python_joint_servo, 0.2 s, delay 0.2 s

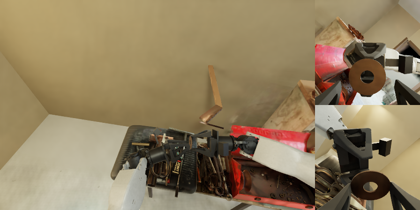R joints -42 -59 76 98 -16 45 20, 482 -81 303, 4 100 -4, 74 0 67, 51. L joints -6 3 -11 -98 38 39 56, 475 -48 297, 26 -94 23, -67 -1 74, 69. Torso joints -92. Base. Camera 157 61 862, 69 0 -72, 1 -100 0
right.servo_j([-0.739, -1.029, 1.331, 1.712, -0.284, 0.792, 0.342])
right.gripper.move(0.051)
left.servo_j([-0.109, 0.054, -0.186, -1.709, 0.667, 0.680, 0.984])
left.gripper.move(0.069)
torso.move(-0.092)
base.move(0.000, 0.000, 0.000)

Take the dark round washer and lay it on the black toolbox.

right.gripper.move(0.040)
left.servo_j([-0.091, 0.075, -0.233, -1.702, 0.721, 0.656, 0.934])
left.gripper.move(0.070)
